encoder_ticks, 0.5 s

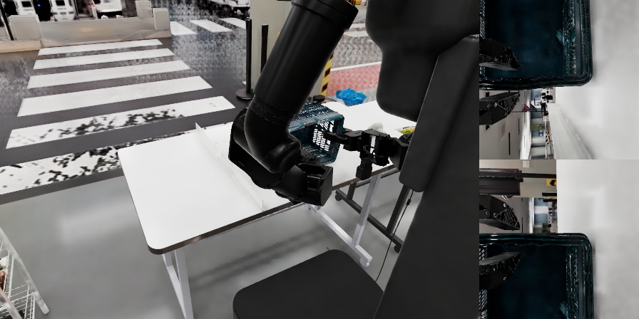R joints -15 -36 88 -67 140 53 57, 386 -212 114, 98 -4 -20, 4 100 0, 35. L joints -12 24 -77 -68 -151 37 -58, 392 75 114, 98 -4 -21, 4 100 0, 35. Camera -361 584 660, 74 -39 -55, -47 -88 1
1872,1640,3044,1289,3643,2656,2699,35,1911,2318,1168,1273,331,2474,1390,35

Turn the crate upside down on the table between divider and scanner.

1932,1539,3078,1122,3775,2644,2835,1,1979,2426,1123,1083,251,2443,1285,1
